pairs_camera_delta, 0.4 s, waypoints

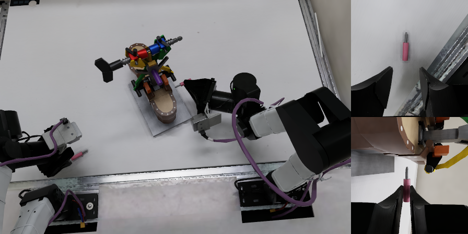R 35 -95 792, -93 -20 29, -14 -55 -82, 10. L -314 110 750, 43 0 90, 58 77 -28, 44. Camera 804, -1 -33 -94

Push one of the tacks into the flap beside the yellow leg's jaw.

R: position x=-2 y=+0 z=-4 rotation rx=+1.0 ry=-0.1 rz=+0.3 grip=-10 | L: position x=+0 y=-1 z=+0 rotation rx=+0.1 ry=-0.2 rz=-0.2 grip=+1
